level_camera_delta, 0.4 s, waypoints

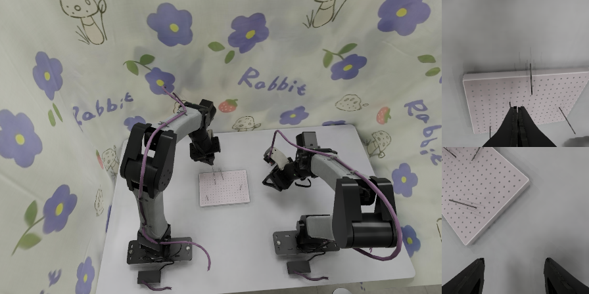R 159 825 370, -57 81 14, 60 29 74, 46. L -45 818 432, 23 96 -16, 97 -20 15, 0. Camera 898, -1 86 52, 100 1 0

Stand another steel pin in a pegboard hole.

R500501500500501500501 L525465500542525492499
